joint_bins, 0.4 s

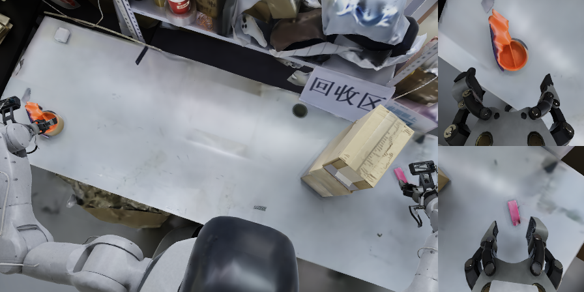R joints -43 -24 52 -57 -35 -38 39, 517 -564 80, 55 14 -82, 42 -90 13, 63. L joints 111 -29 -130 -72 24 4 -61, 286 766 112, 36 30 -88, 64 -77 0, 120. Camera 183 45 1206, 21 7 -98, 31 -95 0

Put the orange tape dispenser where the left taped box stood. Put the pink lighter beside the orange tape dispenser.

129 126 128 131 126 127 126 134 126 129 130 133 127 127 129 255
